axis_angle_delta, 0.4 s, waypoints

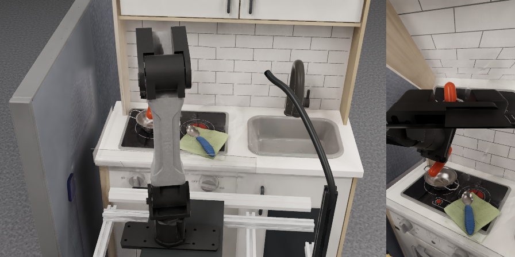R 425 87 151, 85 16 -50, 11 -99 -13, 18. Camera -828 -105 914, 82 6 -56, 7 -100 0

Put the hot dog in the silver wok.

position: 0.7 -0.2 -2.6; rotation: -0.39 -0.92 -0.01 3.5; gripper: 0.4
